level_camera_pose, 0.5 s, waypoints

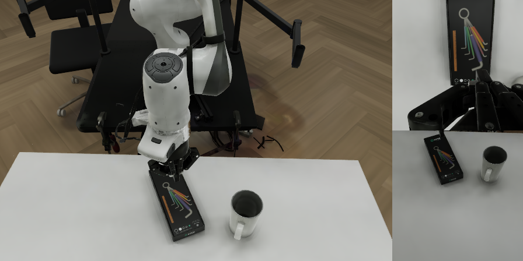R -52 648 444, 1 100 0, 94 -1 34, 2. Camera 827, 0 73 68, 100 0 0
R487662361501600500594499534002

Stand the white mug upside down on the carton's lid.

R492662362516598491599484502019
